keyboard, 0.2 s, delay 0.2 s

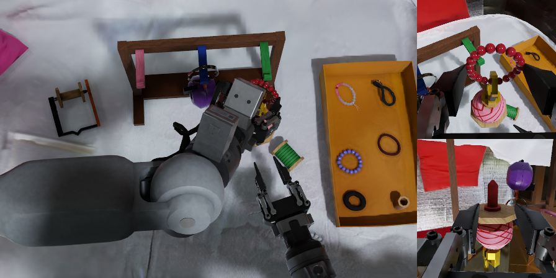R 113 1066 303, -33 13 94, -94 0 -33, 39. L 88 872 370, 41 57 71, 88 -5 -46, 60. Camera 1229, 0 95 32, 100 0 0

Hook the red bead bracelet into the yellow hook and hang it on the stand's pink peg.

R> d2 s3 L> x41
